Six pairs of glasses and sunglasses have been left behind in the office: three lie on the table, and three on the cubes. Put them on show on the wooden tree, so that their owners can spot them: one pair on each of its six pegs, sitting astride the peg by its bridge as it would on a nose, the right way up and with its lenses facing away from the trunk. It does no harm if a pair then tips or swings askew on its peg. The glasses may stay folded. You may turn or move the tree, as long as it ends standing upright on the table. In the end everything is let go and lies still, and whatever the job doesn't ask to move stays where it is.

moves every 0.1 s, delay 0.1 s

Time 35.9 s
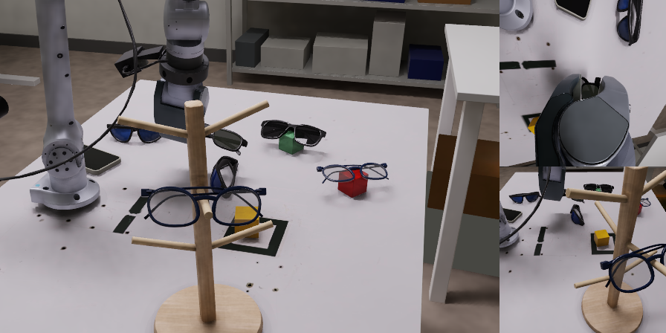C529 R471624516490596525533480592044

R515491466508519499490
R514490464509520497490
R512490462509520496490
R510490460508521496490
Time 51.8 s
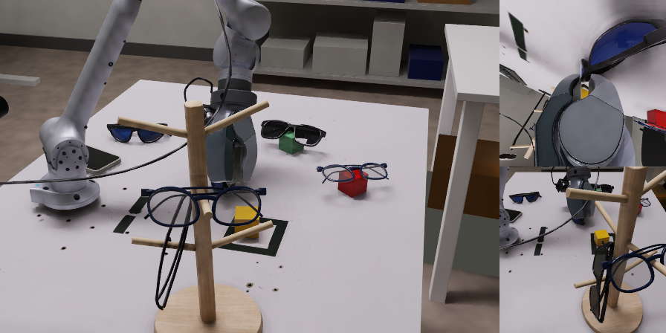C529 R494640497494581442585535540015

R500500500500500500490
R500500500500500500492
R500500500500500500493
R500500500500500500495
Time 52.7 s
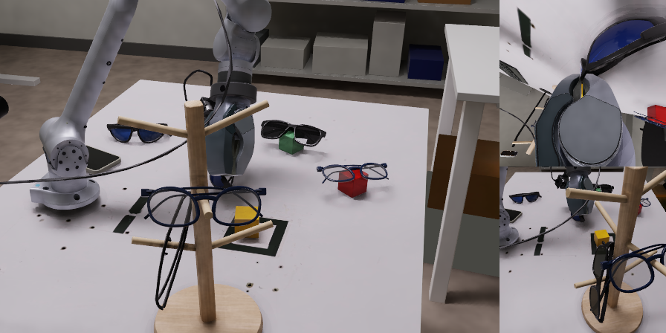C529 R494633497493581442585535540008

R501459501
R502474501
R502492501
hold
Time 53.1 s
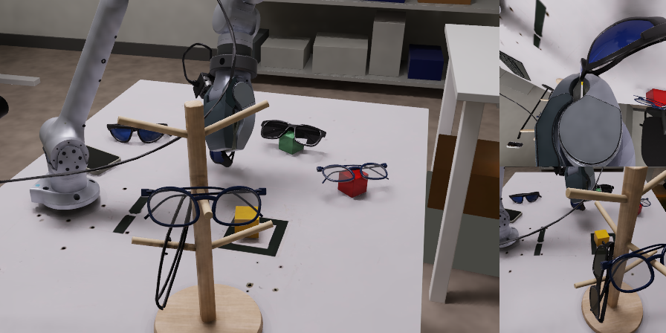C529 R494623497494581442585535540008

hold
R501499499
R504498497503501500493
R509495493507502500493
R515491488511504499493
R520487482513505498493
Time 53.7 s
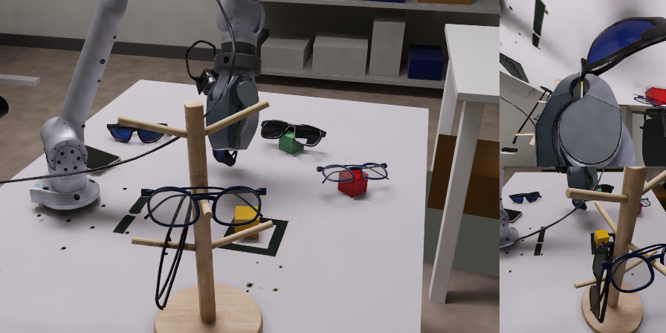C529 R497621495492586450585532542008

R524482475514504496493
R526475469515504493493
R528469461515504490493
R528462453514502487493
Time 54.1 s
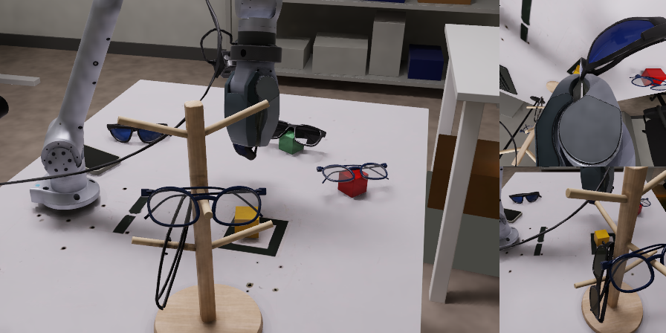C529 R507612484498596471588515545008

R524455445511501485493
R519447438507500482493
R512442433504499480493
R504437430500499479493
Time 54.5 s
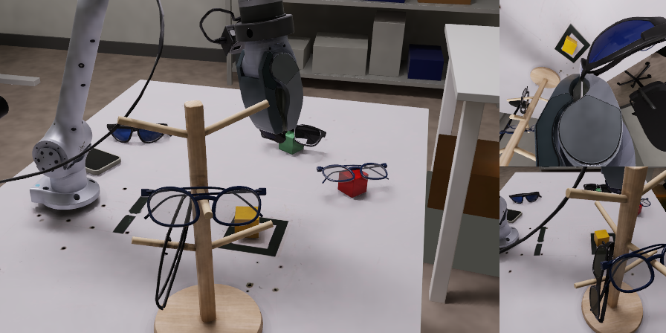C529 R516592461523596484586488549008

R494434430495498479493
R485433433490498481493
R478434438487499483493
R473438447486498485493
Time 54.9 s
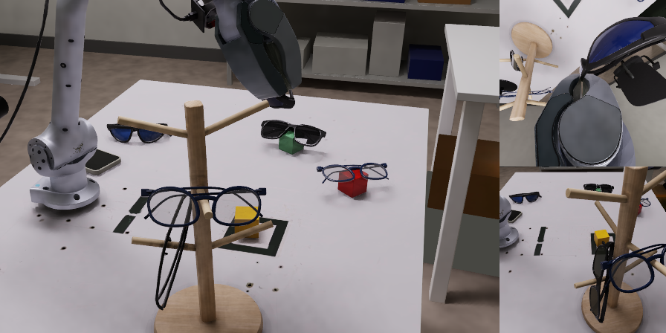C529 R512565435549584475577472557008

R470443456485499488493
R470450464485500490493
R474460473487500493493
R479470481490500496493
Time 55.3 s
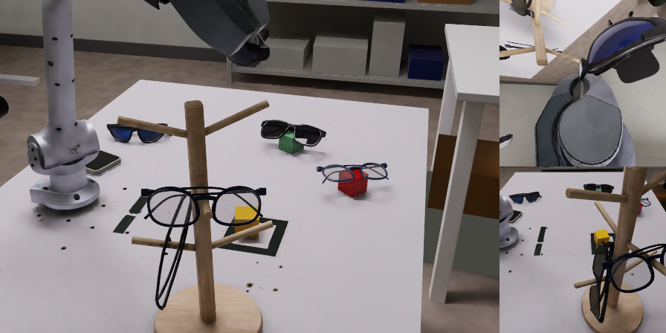C529 R501545421561569461571474565008

R487483490494500498493
R495493496
R499498499
hold
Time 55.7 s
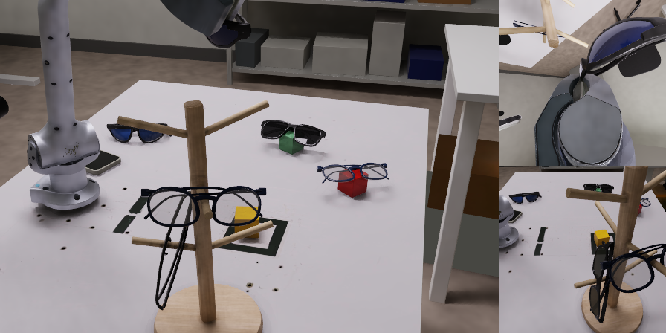C529 R498540418562566458571476566008

hold
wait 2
R496505493499500502493
R485515476497501508493
R471526458495503515493
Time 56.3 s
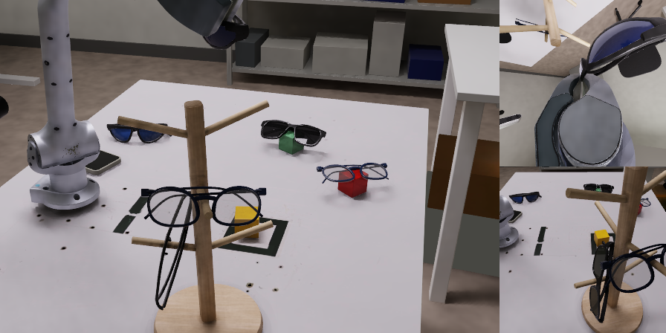C529 R496541416560567457571479567008

R462531450494504518493
R462529456495503517493
R472520472498502512493
R487509488500501505493
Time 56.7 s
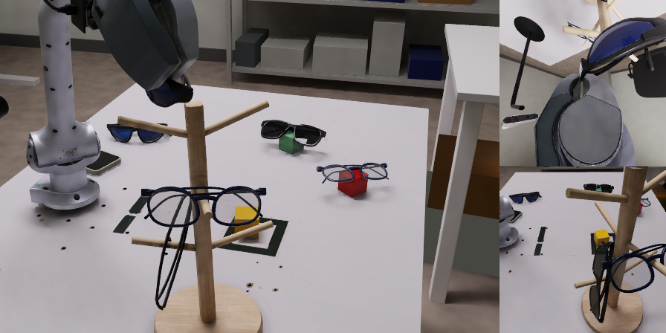C529 R481554398540576450576503565008

R497501497
hold
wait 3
R500501500
R501506499
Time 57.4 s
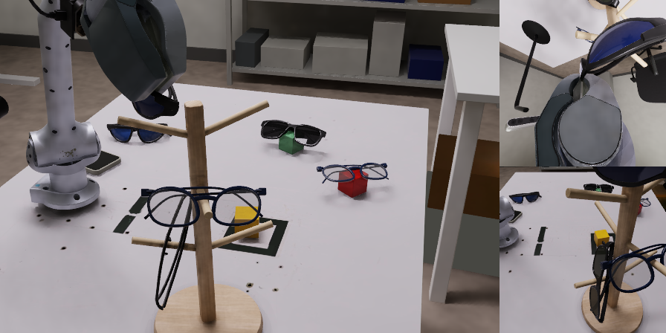C529 R481554397539577449576504565008

R501513499
R500519500500501500493
R499521502
R499520504500501501493
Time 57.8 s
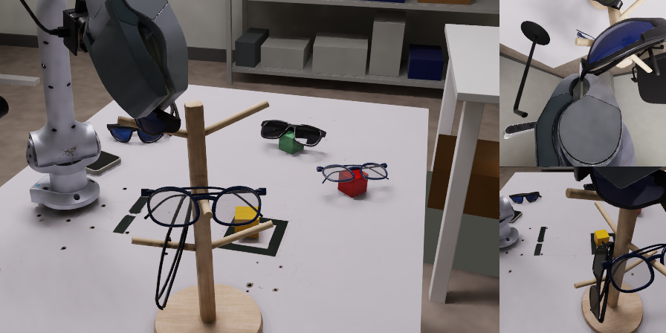C529 R481560396539576448576504564008

R499514503
R500506503
hold
hold
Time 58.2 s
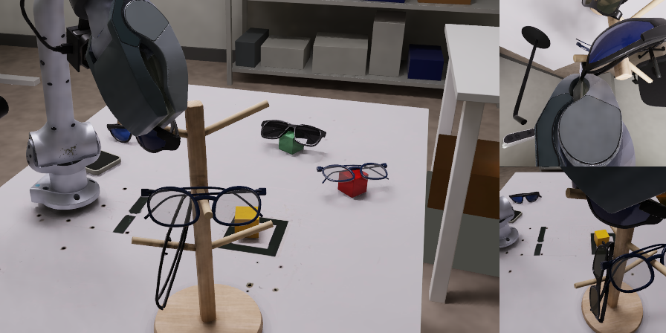C529 R481564397538576448577505564008

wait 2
R501501500
R500502500
R500503500
R500503500
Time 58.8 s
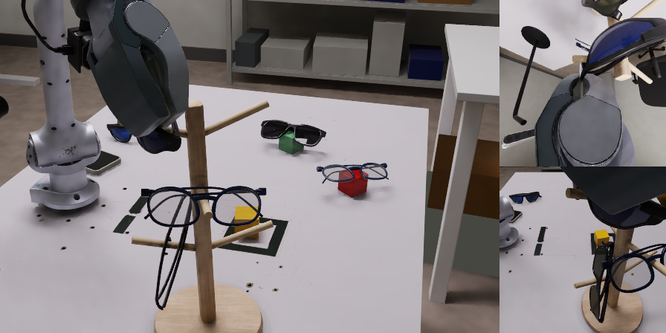C529 R481564397538576448577505564008

R500502500
R500502500
R500502500
hold
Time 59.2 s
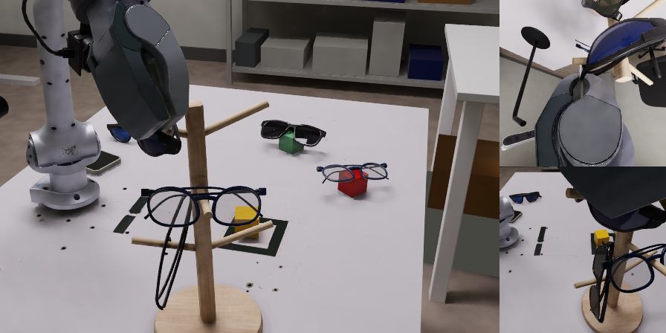C529 R481565397538576448577505564008

hold
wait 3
R499501499500500500514
R499500498500500500514
R498500498500500500511
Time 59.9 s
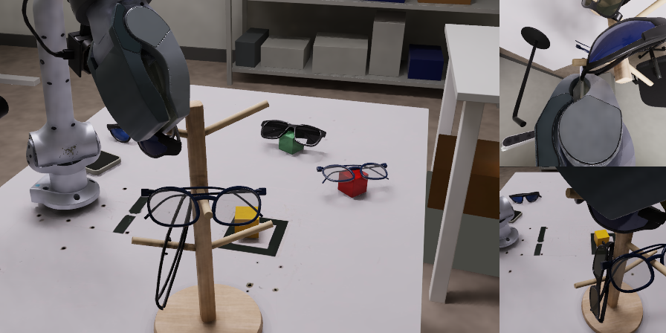C529 R481565397538576448577505564019

R498500498
R497501498
R498501499
hold
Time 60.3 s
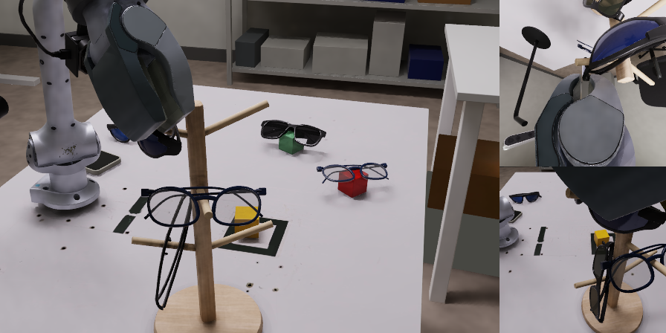C529 R480565397538576448577505564021

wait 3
R498491501499502497500
R494468505497509490500
R488442512494516482500
R483427519493518477500
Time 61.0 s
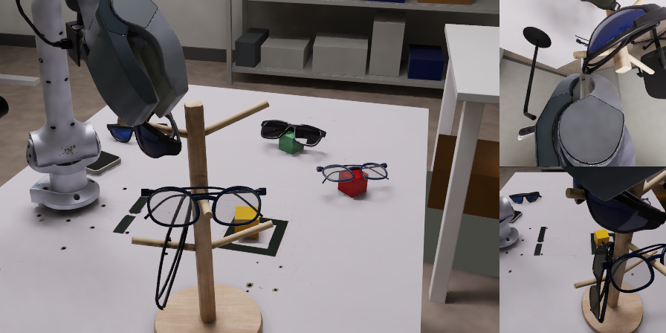C529 R478554399542569441584495553021

R482432522493516477500
R486455516495510485500
R493481508498504494500
R498496502
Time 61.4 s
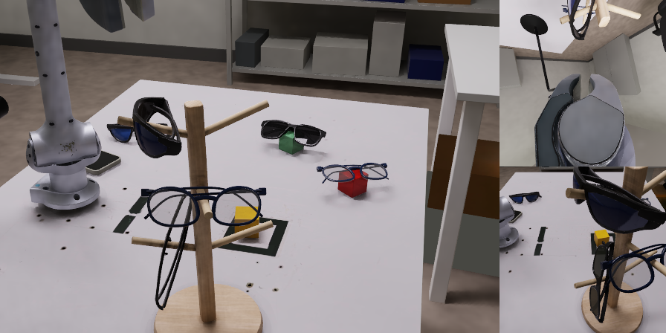C529 R472535405545555430589478541021

hold
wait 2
R501501501
R507505503503500497500
R515510507507500495500
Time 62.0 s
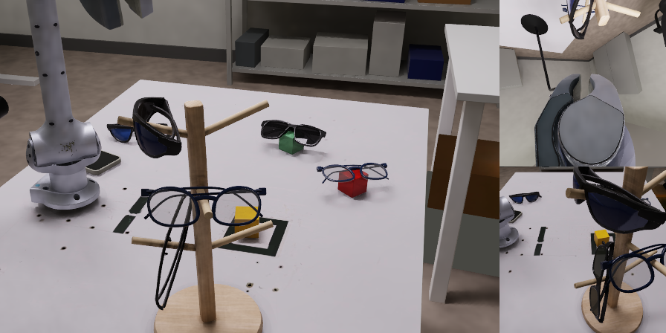C529 R473535406546555430589476539021

R521516511510501493500
R527521514513502492500
R531525519516502491500
R534527523518502491500
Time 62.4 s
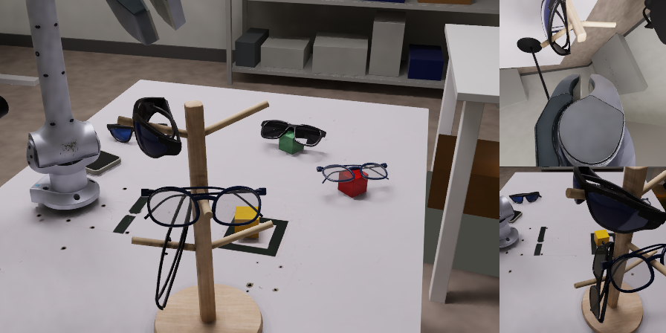C529 R483543411551561439586458530021

R535530527519502491500
R535531530519503492500
R533532533520503493500
R531531535520504495500
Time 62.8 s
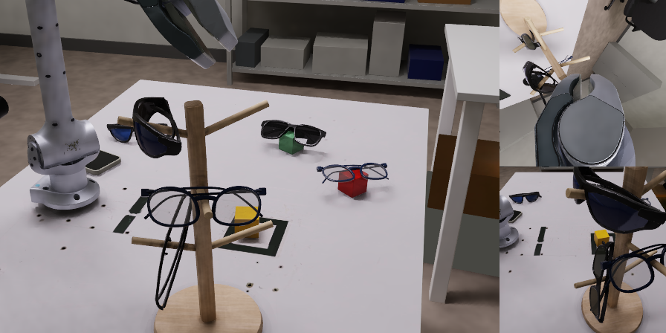C529 R496555423556569454580441509021

R527531536519504496500
R524529535517504497500
R520526533516504498500
R516523530514504499500
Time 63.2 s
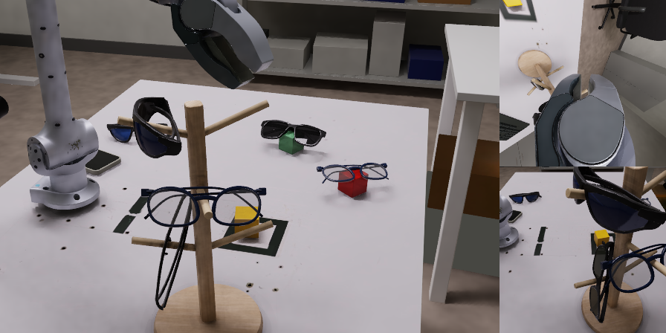C529 R506566436557576469576437486021

R513519526511503500500
R509514519508502500500
R505509511505501500500
R502504505
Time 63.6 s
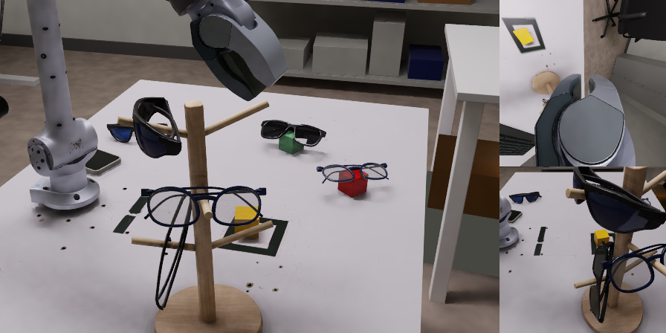C529 R509572444557579476575439475021

R502501502
hold
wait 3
R500502499500501501500
R500505496502505502500
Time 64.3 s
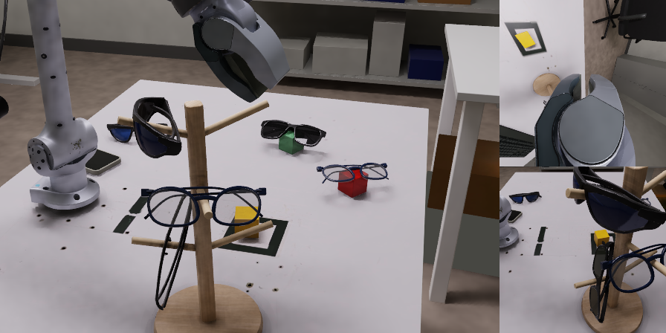C529 R510572444556579476575439475021

R501510492504509502500
R502514489505513503500
R501518486506516504500
R501521484507519504500
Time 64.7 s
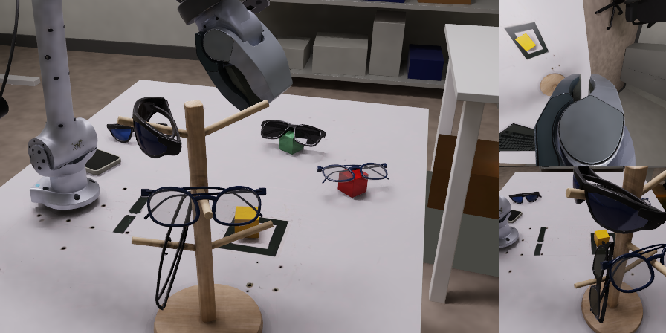C529 R510578440548583472571445456021

R501523482506522504500
R500524482505523504500
R500524483505524504500
R499524482504525504500
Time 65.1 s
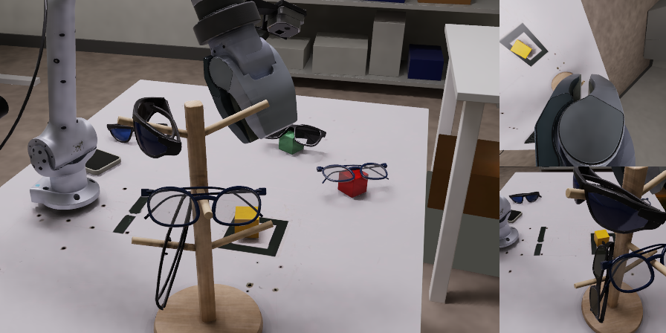C529 R509587432532588465552453429021

R499523483502524503500
R498522484501523503500
R498520486500521502500
R499517488498519501500
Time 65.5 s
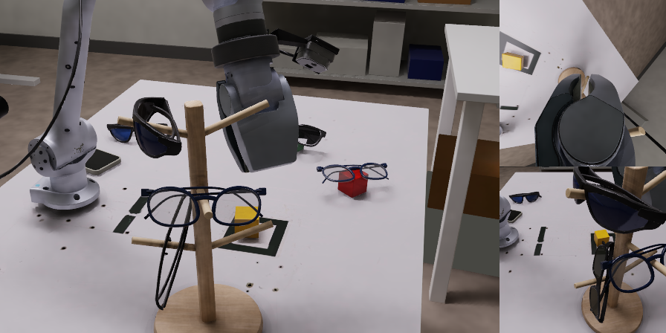C529 R508596425515590458525456414021

R499514490498517501500
R499512492498513501500
R500509494498509501500
R500505497499505501500
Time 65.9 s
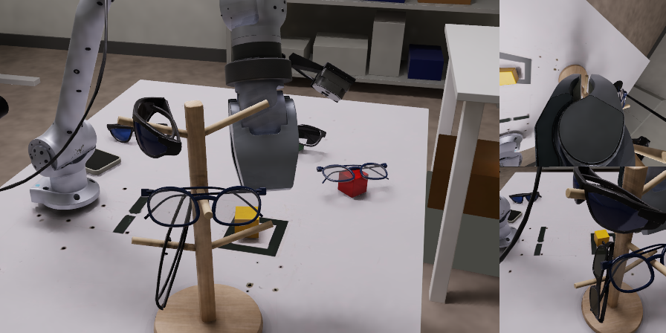C529 R508601421505588453507453412021

R500502499
hold
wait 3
R501507495
R503523484
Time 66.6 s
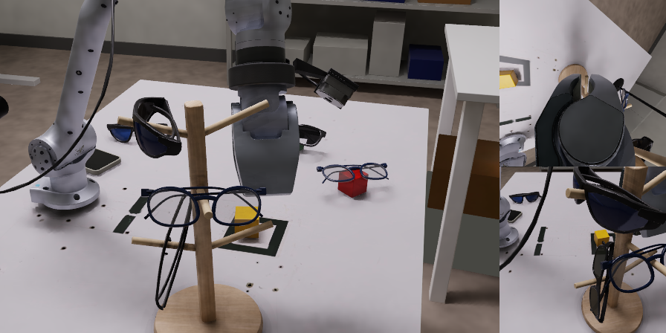C529 R508602421504588453506453412021

R501536476
R497532480
R497515490
R499504497
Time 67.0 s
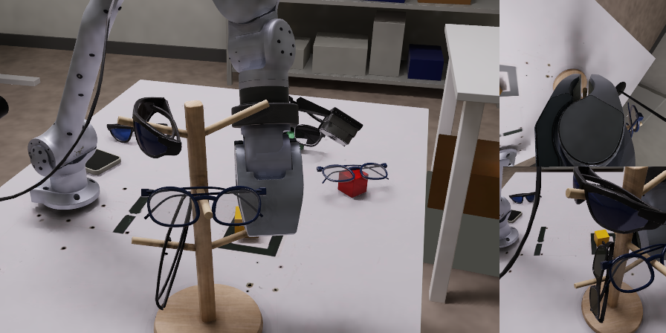C529 R509613413504588453506453412021

hold
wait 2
R500499499500501500491
R500499498500501500491
R500499498500500500487
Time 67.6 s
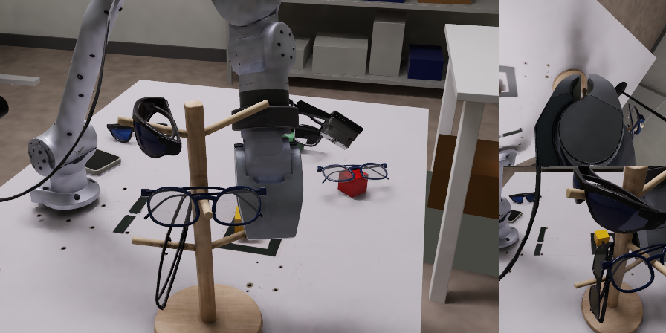C529 R509613413504588453505453412013

R499499498500500500490
R499500499500500500492
R499500499500500500495
R499500499500501500495
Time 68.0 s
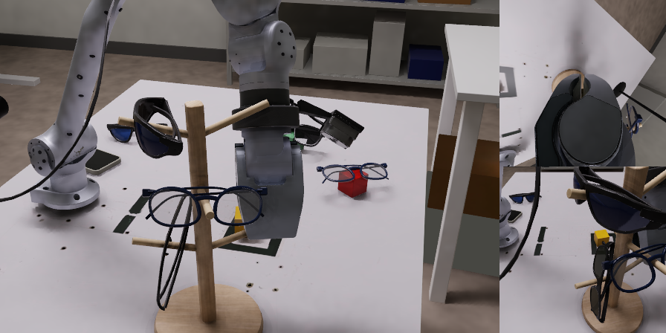C529 R509612413504588453506453412010

hold
R499498502500497500491
R498496505500493500491
R498496508500489500491
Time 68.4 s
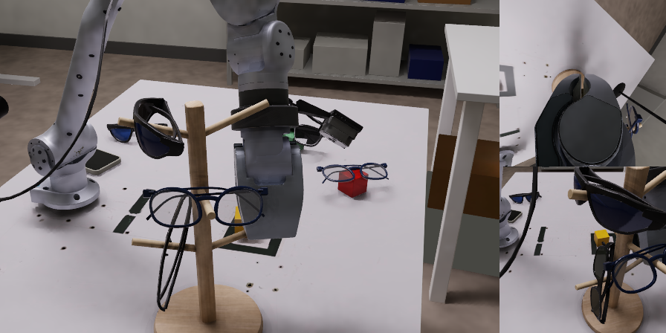C529 R509612413506588454510453412010

R498497510500487500491
R496498512500485499491
R495498512500484499491
R494497512500483500491
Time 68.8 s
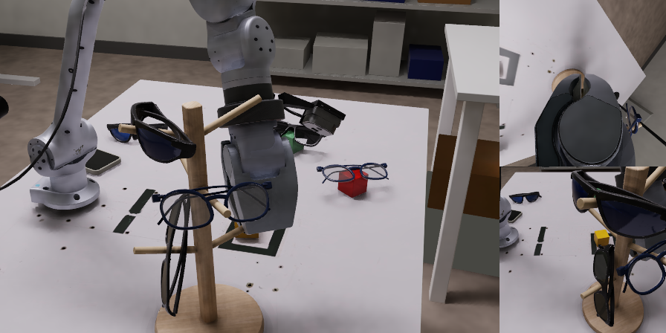C529 R508612418516589456530453417010

R494497512500483500491
R493497511500484499491
R492498511500484499491
R491498510500484499491
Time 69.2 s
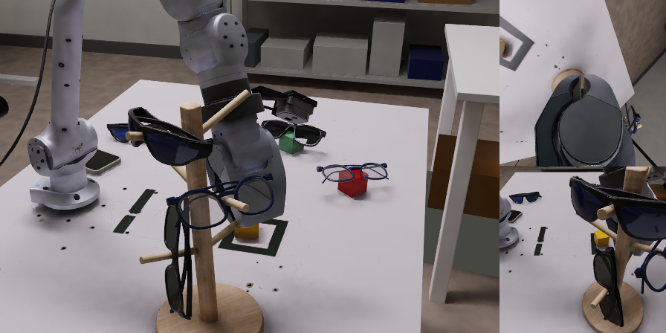C529 R505612423527589463551454427010

R491498509500484499491
R494497505499491499491
R495497504499492499491
R494498506500488500491
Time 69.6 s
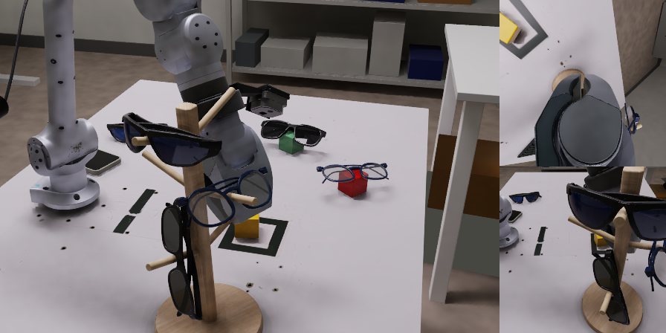C529 R502612427534589468564454438010

R494497504500490500491
R494497503500491499491
R493498504500490499491
R493498503499491499491
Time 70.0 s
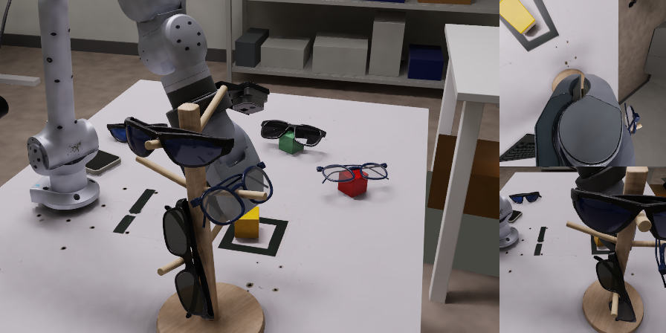C529 R500612429539589475573454449010

R496498502499494500491
R496498501500495500491
R496497502500493499491
R495498502500493499491
